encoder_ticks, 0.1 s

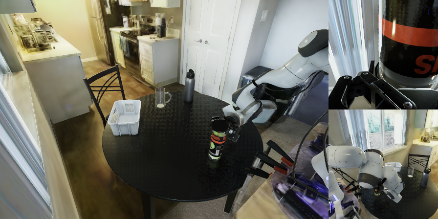R joints -58 87 28 -91 32 87 -154, 413 50 226, -10 96 25, -99 -10 0, 81. Camera 64 635 752, 67 -50 -55, -60 -80 -1
1393,3033,2365,1007,2414,3040,301,81

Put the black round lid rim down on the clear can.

1386,2995,2363,958,2410,3101,293,41
